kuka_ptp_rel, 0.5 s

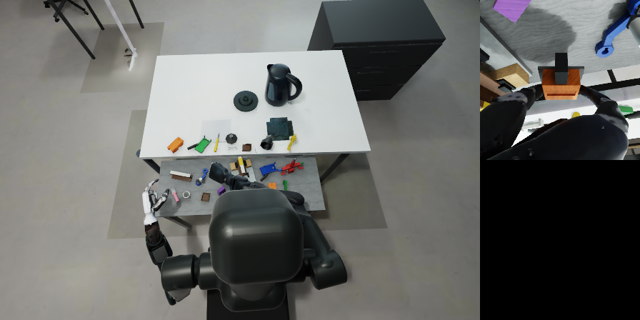R joints -48 -4 61 12 -82 -4 24, 448 149 11, 58 2 -81, 13 99 11, 38, tips 0 95 168, -4 155 182, -10 98 117, -31 99 119, -48 100 120. L joints 11 18 29 -18 -10 -6 -10, 331 376 161, 71 -70 1, 64 65 42, 51, tips -8 103 160, -6 176 167, 8 110 110, 33 113 109, 41 114 111. Camera 40 24 1092, 40 1 -92, -2 -100 -2

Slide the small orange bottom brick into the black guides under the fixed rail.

R: PTP_REL {A1 5.61, A2 -15.49, A3 -2.65, A4 -8.67, A5 6.49, A6 -4.82, A7 -23.11}
R: GRIP(0.0)
L: GRIP(49.4)
